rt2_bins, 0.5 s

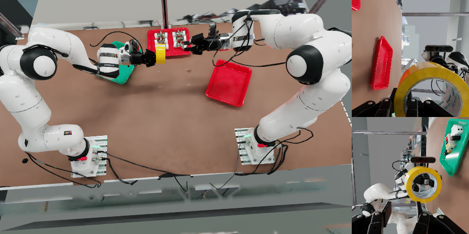R 470 -111 350, 1 100 -8, -1 -8 -100, 46. L 478 38 246, -4 -99 -11, 2 -12 99, 21. Camera -226 -9 1128, 35 -2 -94, -7 -100 -1

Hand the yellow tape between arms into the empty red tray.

0 128 146 128 133 128 128 124 124 109 128 124 128 129 255
